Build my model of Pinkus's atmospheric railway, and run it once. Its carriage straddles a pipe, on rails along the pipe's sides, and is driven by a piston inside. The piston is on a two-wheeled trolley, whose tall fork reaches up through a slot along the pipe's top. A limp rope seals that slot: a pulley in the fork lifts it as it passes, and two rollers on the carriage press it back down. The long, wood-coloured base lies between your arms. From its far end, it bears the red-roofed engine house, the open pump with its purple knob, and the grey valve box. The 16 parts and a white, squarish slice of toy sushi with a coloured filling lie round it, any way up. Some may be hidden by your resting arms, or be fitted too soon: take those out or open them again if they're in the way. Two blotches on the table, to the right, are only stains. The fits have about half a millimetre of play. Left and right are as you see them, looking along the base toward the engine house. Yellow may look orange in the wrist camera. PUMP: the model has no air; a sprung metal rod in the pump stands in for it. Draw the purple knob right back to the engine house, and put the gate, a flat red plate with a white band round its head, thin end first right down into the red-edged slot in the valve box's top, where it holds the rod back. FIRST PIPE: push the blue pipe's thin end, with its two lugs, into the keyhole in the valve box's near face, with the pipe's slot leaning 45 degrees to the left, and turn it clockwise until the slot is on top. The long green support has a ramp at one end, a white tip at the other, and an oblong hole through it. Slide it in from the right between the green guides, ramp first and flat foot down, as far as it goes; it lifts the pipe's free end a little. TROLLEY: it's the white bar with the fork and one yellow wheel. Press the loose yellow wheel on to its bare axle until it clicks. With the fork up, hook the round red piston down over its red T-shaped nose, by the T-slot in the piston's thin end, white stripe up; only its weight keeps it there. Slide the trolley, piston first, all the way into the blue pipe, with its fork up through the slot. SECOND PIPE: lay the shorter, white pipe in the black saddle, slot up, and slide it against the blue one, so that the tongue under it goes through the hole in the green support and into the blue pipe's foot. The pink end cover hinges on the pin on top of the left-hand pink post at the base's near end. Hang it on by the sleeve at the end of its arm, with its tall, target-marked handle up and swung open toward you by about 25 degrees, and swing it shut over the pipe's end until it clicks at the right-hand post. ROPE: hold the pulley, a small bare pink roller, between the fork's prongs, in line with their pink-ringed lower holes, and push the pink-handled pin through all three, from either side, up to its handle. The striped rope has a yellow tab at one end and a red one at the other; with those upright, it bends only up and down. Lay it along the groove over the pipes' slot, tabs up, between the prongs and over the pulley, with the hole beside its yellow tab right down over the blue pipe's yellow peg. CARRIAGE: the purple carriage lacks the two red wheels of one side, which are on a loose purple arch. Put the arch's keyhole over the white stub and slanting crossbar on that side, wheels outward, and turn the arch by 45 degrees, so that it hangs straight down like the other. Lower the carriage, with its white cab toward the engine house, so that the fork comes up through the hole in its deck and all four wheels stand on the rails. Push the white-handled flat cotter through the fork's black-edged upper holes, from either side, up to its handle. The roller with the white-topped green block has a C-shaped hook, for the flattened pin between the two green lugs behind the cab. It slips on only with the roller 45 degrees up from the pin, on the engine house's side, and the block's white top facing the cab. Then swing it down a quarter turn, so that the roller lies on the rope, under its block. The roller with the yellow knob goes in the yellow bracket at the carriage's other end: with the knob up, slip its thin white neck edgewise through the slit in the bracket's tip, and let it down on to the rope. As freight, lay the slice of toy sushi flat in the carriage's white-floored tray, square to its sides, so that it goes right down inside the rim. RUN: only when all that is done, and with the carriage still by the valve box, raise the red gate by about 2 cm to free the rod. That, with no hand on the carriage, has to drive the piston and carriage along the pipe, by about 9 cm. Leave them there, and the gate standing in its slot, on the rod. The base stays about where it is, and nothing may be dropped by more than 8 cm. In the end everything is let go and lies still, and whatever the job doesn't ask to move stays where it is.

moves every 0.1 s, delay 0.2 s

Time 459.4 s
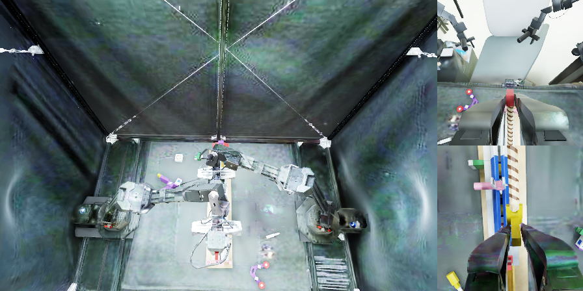C563 R502757327501592461400500500009 L501716260500570429600500500009

R503498508508502500492 L501515497507501500492
R503497508509501500492 L502517496507501500492
R504497509509501500492 L502518497508500500492
R504497509510501500492 L503520496508500500492
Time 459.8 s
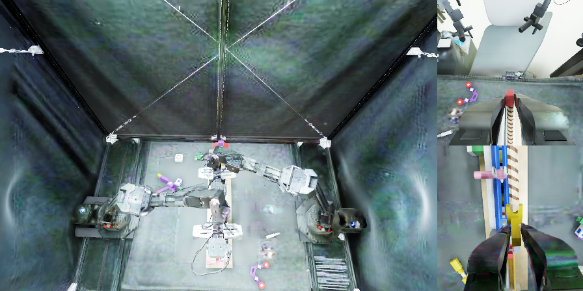C563 R503756329501596472400501500009 L502720260500576435600500500009

R504497508510501500492 L503521496508500500492
R504497508509502501492 L502518497507501500492
R504498508509502501492 L502518498507501500492
R504498509509501500492 L502518498508501500492
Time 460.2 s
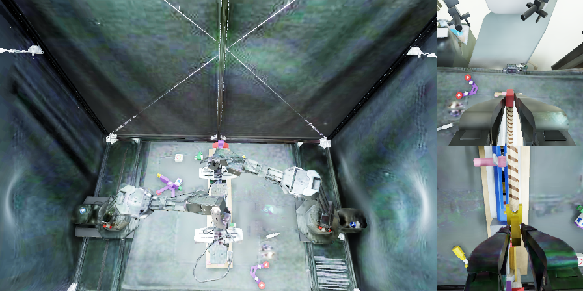C563 R504755332501598482400501500009 L503726259501582442600499500009

R503497508510501500492 L503520499508500500492
R504496508510501500492 L502520498508500500492
R504498507509501500492 L502519498507500500492
R504498507509502500492 L502518498508501501492
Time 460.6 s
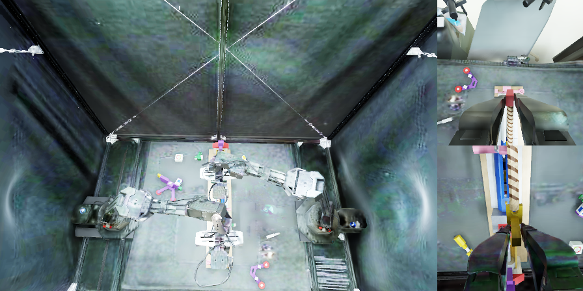C563 R504754334501600493400500500009 L504732259501586449600499500009

R504498507509501500492 L502518498508501501492
R503498507508502500492 L501517498507501500492
R503499506508501500492 L501515498506500499492
R503499505507501500492 L501514499506500500492
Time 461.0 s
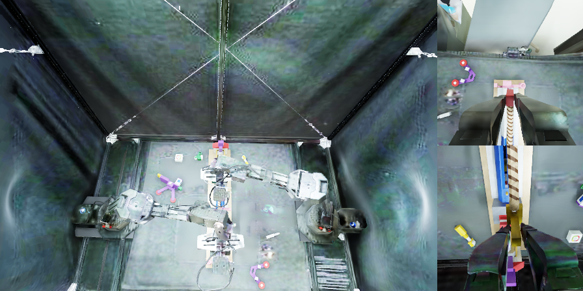C563 R505753335500600503400500500009 L505738259500590457600500500009

R504499506507501500492 L501510500506501499492
R503499505505501500492 L500509499504501500492
R503500505505501500492 L500510499504501500492
R502499504505501500492 L500511499504500500492
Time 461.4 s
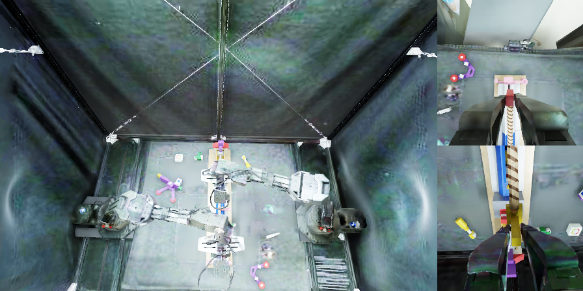C563 R506753336501599511400501500009 L505742260501593463600499500009

R503499504505501500492 L500510499504500500492
R503499503504501500492 L500510499504501500492
R503499505504501501492 L500508498503501500492
R502500504504501500492 L500508499503501500492
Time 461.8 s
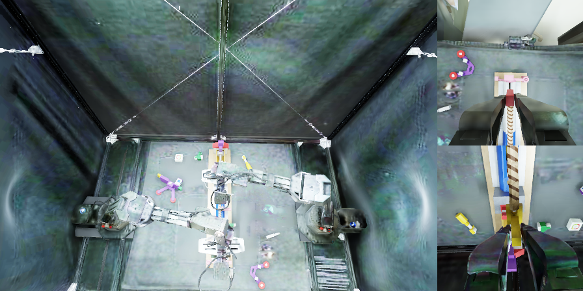C563 R506752336501599516400501500009 L505744260501594466600499500009

R502499504504501500492 L500509499503500500492
R502499504504501500492 L500508499503501500492
R502500504503501500492 L500508499503501500492
R502500503503501500492 L500508499503500500492
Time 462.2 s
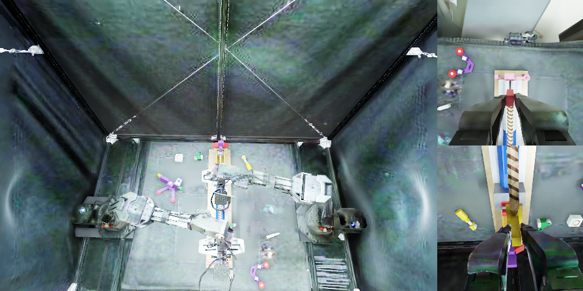C563 R506752337501598519400501500009 L506746260501595469600499500009

R502500504504501500492 L500509498503501501492
R502500504504502501492 L500508499504501501492
R502501504504501500492 L500508499504501500492
R503501504504501500492 L501506499503500499492
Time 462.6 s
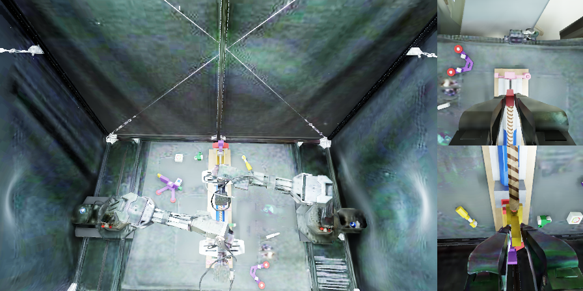C563 R507751337500598522400500500009 L506748260500596471600500500009

R502500504503501500492 L501504498
R502500503 L500503498
R501500503 L499502498
R501500503 L499501498
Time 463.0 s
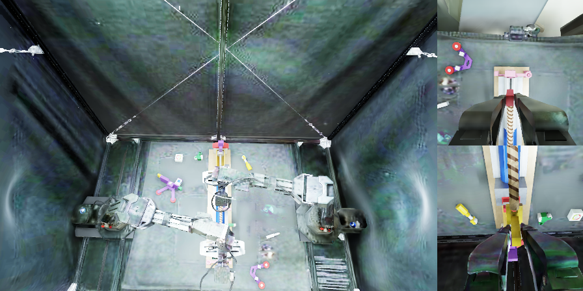C563 R507752337501597525400501500009 L506750261501596474600499500009

R501500502 L499502499
R501501502
hold
hold
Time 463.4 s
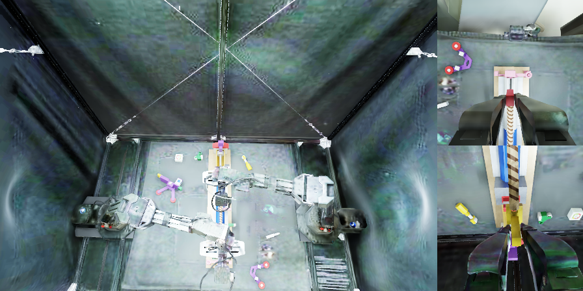C563 R507751338500597526400500500009 L506751260500597474600500500009

hold
L500498500
L500497499
L500498500
L500498500
L500497500
L500498500
R500506502493500500492 L498504499
R500511503487500500492 L497509498
R499510504489500500492 L498508499
R498513503494500499492 L498510499
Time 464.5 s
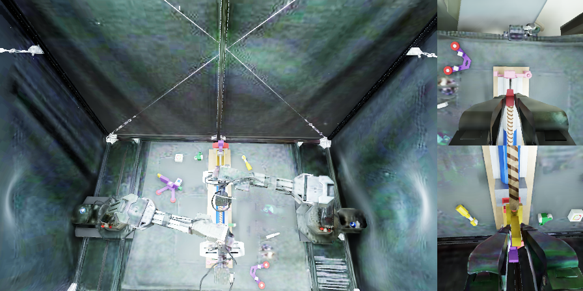C563 R507752338500598522400500501009 L506752260500597474600499500009

R497515499 L499513500
R497515499 L499514501
R498519499 L499515501
R499521499 L499515501
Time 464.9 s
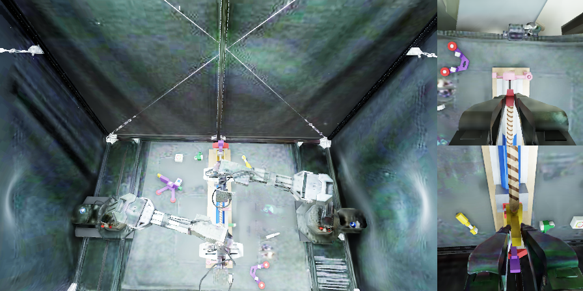C563 R508755339500599515400499501009 L506756259501597474600499500009

R499520499 L500513501
R499521499 L500513501
R499521498 L499514500
R499521499 L499514501
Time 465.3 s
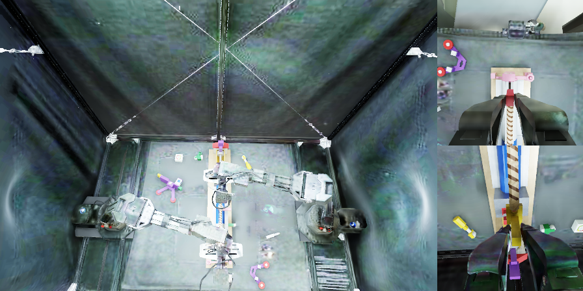C563 R507759339499599515400499501009 L506761259501597474600499500009

R499519499 L499513501
R499518499 L499512501
R500518499 L500511501
R500517499 L500510501
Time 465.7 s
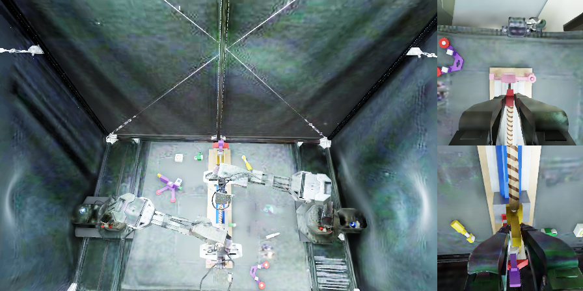C563 R507763339499599515400499501009 L506765259501597474600499500009

R499516499 L500510501
R499515499 L500510501
R499515499 L499510501
R500514499 L499510501
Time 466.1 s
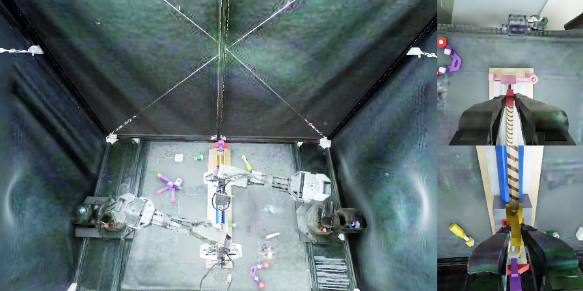C563 R507767339499599515400499501009 L506768259501597474600499500009

R500513498 L499510501
R500513499 L499508500
R500512499 L499507500
R500512499 L499507500
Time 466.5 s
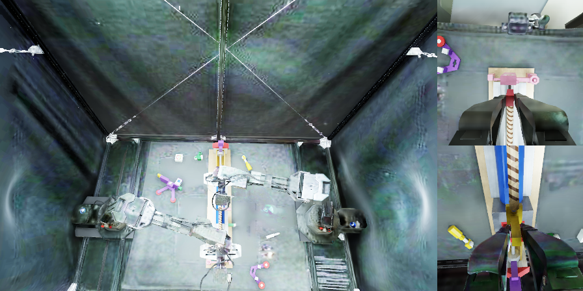C563 R507769339499599515400499501009 L506770260501597474600499500009

R499512499 L499508500
R500513498 L499509501
R500513498 L499510501
R500513498 L499511501
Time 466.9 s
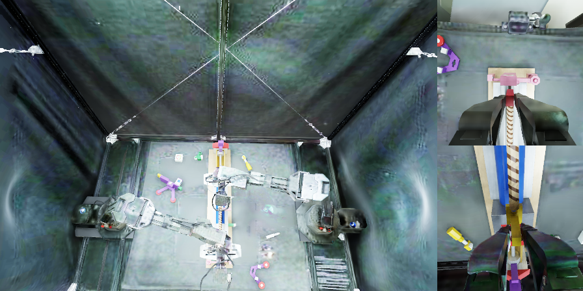C563 R507770339499599515400499501009 L506771260501597474600499500009

R500513499 L499511501
R500513499 L499511501
R500512499 L500511501
R500511498 L499509501
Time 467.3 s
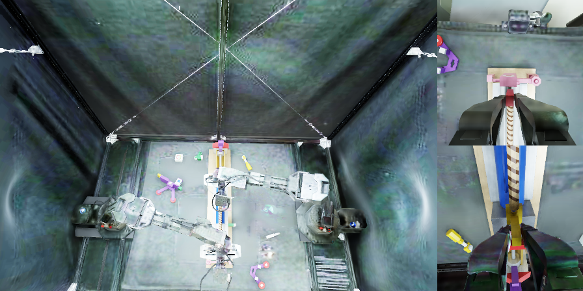C563 R507772339499599515400499501009 L506773259502597474600498500009

R499509498 L499508501
R500508498 L499508501
R499507498 L499508501
R499507498 L499507501
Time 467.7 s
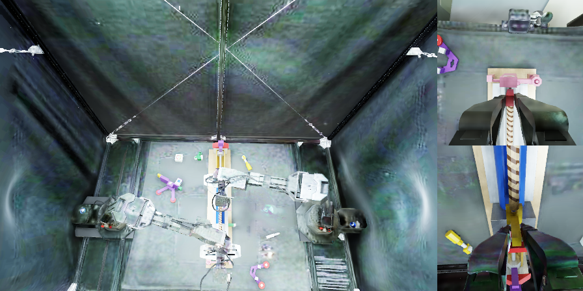C563 R507773339500599515400499501009 L506774259502597474600498500009

R500508498 L499506501
R500506498 L499506501
R499502498 L500505501
R499502498 L499502500
R500501498
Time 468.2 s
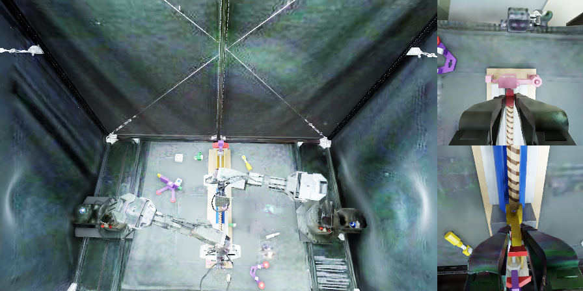C563 R507775339500599515400500501009 L506775259501597474600499500009

hold
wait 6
R500500499 L500500500501500500520
R500500497 L500500500501500500520
R500500498 L501500501500500500516
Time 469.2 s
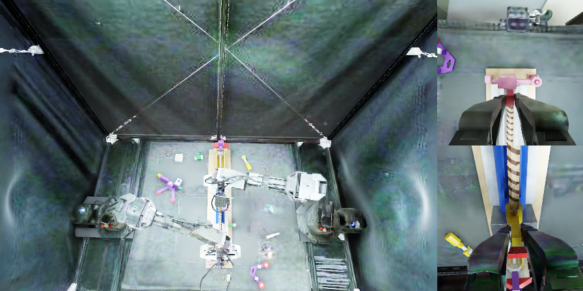C563 R507775339501599515400501501009 L506776259501597474600499500011

hold
L501496501
L501492501
L501489501
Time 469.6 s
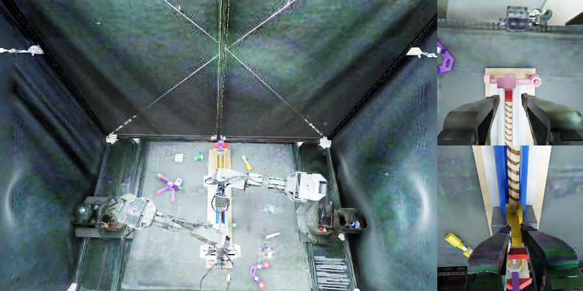C563 R507775339501599515400501501009 L505776260500597475600500500028

L503488503
L503487502
L503487503
L503487503
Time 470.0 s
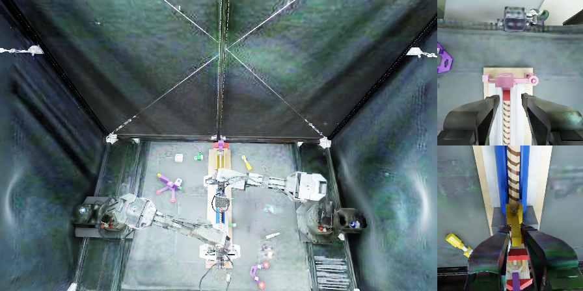C563 R508776338501599514400501501009 L505775260499597475600501499028

R499498499 L504486504
L504485504
L505484505
R499498500 L504484505
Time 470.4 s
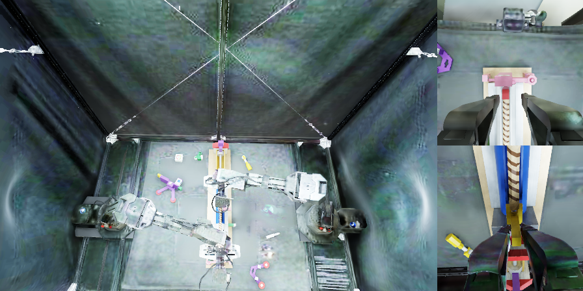C563 R508776338501599514400501501009 L504773260498597475600502499028

L505484505
L504483505
L504483505
L504483505
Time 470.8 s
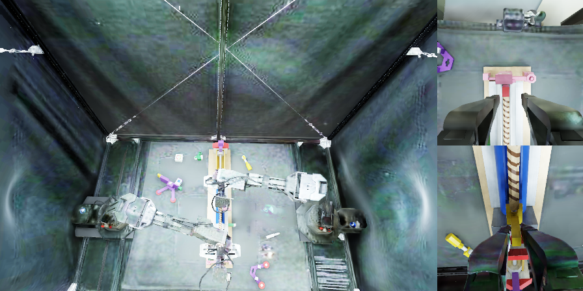C563 R507775338501599515400501501009 L504772260498597475600502499028

L504482505
L504483504
L504484504500500497500
L504486504
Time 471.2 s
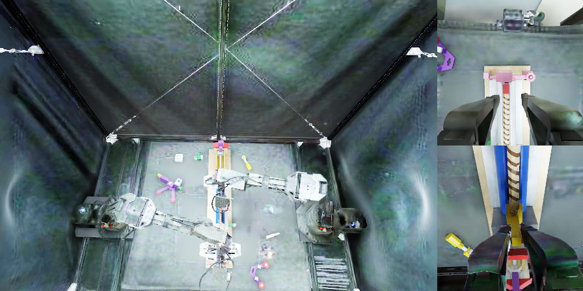C563 R507775338501599515400501501009 L504770261498597475600502499028

L504488504
L504489503499499497500
L503490503
L504490503499499497500
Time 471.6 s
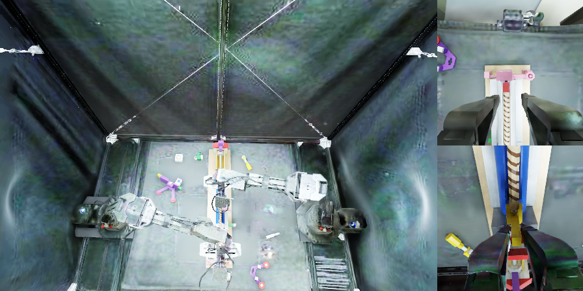C563 R507775338501599515400501501009 L504769261498597475600502498028

L503491502
L502494501
L501496500
hold
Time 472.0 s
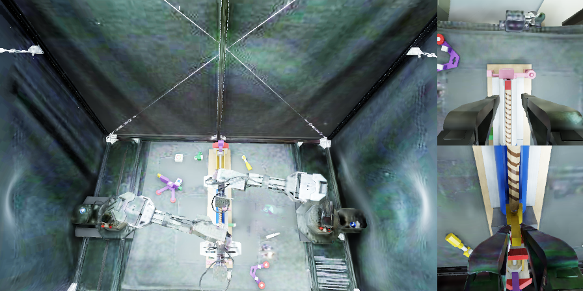C563 R507775338501599515400501501009 L505767262500597475600500499028

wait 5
R500500501
hold
R499501501
R499503501
R499504501
R499506501
R500507501
R501509500
